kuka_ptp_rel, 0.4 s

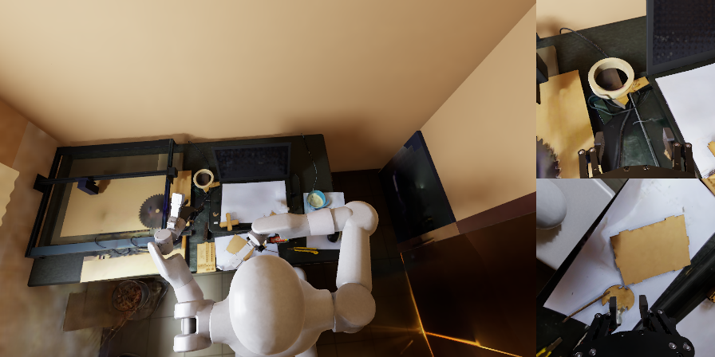R joints 77 18 -98 -110 6 47 64, 259 60 94, -3 17 -99, 72 69 9, 26. L joints 2 10 -24 -115 21 53 -59, 460 323 148, 78 -24 -58, -27 -96 4, 71. Camera 63 2 1268, 41 -2 -91, -7 -100 -1

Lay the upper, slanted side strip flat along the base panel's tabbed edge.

R: PTP_REL {A1 3.09, A2 -13.24, A3 -6.10, A4 10.81, A5 2.61, A6 -8.00, A7 2.11}
R: GRIP(25.1)
